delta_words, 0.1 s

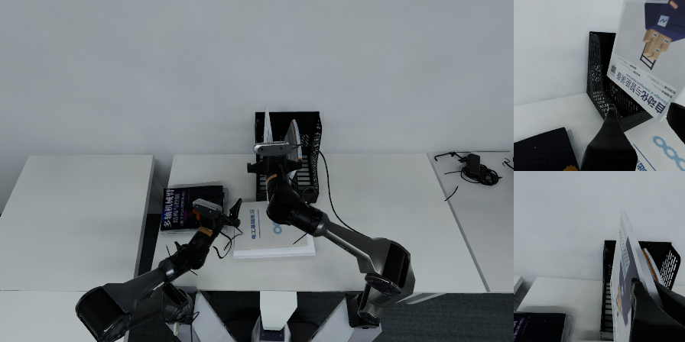R 27 620 474, -7 35 93, 100 2 7, 8. L -107 791 413, 41 15 90, 91 -10 -40, 57. Camera 1021, -2 83 55, 100 3 0

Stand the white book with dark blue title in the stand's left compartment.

R left 9 down 6 away 30 tipnear 1 cw 3 tipright 1 close 8 L right 30 up 30 away 19 tipaway 4 ccw 2 tipright 2 open 1
